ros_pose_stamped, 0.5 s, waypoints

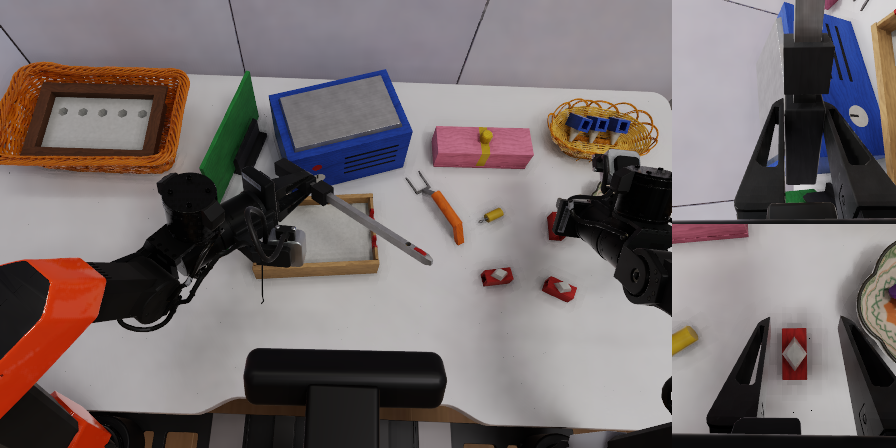R 374 -359 69, 71 -5 -70, -7 -100 0, 41. L 348 52 143, 65 -71 -26, -40 -3 -91, 22. Camera 18 8 744, 41 0 -91, 4 -100 2
right_pose: {position: {x: 0.3739, y: -0.3593, z: 0.0689}, orientation: {x: 0.923, y: -0.032, z: 0.384, w: 0.012}}
right_gripper: {position: 0.0410}
left_pose: {position: {x: 0.3479, y: 0.0524, z: 0.1433}, orientation: {x: -0.404, y: 0.684, z: -0.595, w: 0.126}}
left_gripper: {position: 0.0220}

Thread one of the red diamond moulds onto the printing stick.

right_pose: {position: {x: 0.3616, y: -0.3517, z: 0.0569}, orientation: {x: 0.920, y: -0.026, z: 0.391, w: 0.009}}
right_gripper: {position: 0.0424}
left_pose: {position: {x: 0.3479, y: 0.0524, z: 0.1433}, orientation: {x: -0.404, y: 0.685, z: -0.593, w: 0.126}}
left_gripper: {position: 0.0001}
